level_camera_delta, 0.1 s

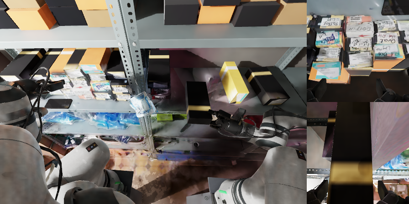R 263 679 388, -87 0 50, 0 100 0, 89. L -450 432 431, 7 54 84, -100 0 8, 89. Camera 711, -3 81 58, 100 4 0

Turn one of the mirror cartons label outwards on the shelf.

R500500500500500500460
